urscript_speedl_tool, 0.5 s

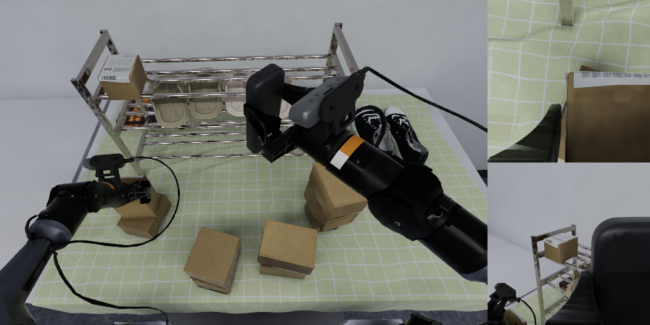R 26 265 302, -68 -1 73, 73 1 68, 62. L -321 600 333, -4 86 50, 100 0 8, 93. Camera 749, -3 82 58, 100 3 0

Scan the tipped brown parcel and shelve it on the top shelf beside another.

speedl(in_tool([0.000, 0.000, 0.000, 0.00, 0.00, 0.00]), a=5) # right
rq_move(202) # right
speedl(in_tool([0.001, 0.000, 0.007, 0.00, -0.60, 0.00]), a=5) # left
rq_move(15) # left
